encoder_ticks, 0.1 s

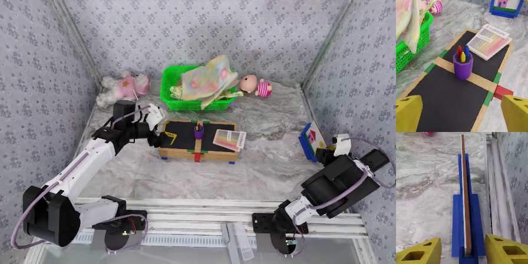R joints -59 84 41 -13 -52 -49, 272 -504 104, 85 10 -52, 11 -99 -1, 34. L joints -17 66 49 -21 42 27, 282 113 215, 40 -79 -47, -89 -45 1, 70. Camera -171 -8 869, 56 2 -83, 3 -100 -1
1372,3009,2513,1897,1453,1486,34,1855,2795,2600,1809,2521,2359,70

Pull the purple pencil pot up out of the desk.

1362,2998,2535,1863,1442,1472,35,1773,2907,2544,2014,2455,2294,70
